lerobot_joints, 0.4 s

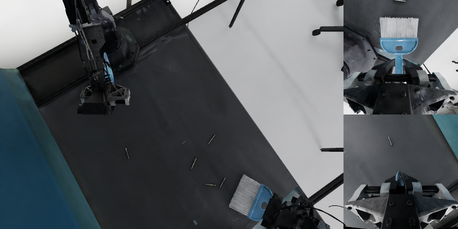R joints -22 -20 62 -13 22 21, 120 -226 83, 26 38 -89, 84 -54 2, 0. L joints -62 -20 52 4 57 -94, -177 357 97, 3 -5 -100, -87 -50 0, 24. Camera 11 9 792, -10 -15 -98, -85 53 0
{"right_j1.pos": -21.7, "right_j2.pos": -19.9, "right_j3.pos": 62.0, "right_j4.pos": -13.1, "right_j5.pos": 21.7, "right_j6.pos": 21.0, "right_grip.pos": 1, "left_j1.pos": -61.5, "left_j2.pos": -19.9, "left_j3.pos": 52.3, "left_j4.pos": 3.9, "left_j5.pos": 57.4, "left_j6.pos": -93.6, "left_grip.pos": 36}

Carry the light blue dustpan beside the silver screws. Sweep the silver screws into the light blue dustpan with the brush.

{"right_j1.pos": -21.4, "right_j2.pos": -12.3, "right_j3.pos": 55.1, "right_j4.pos": -34.4, "right_j5.pos": 25.6, "right_j6.pos": 59.2, "right_grip.pos": 0, "left_j1.pos": -61.5, "left_j2.pos": -19.9, "left_j3.pos": 52.3, "left_j4.pos": 3.9, "left_j5.pos": 57.4, "left_j6.pos": -93.6, "left_grip.pos": 0}
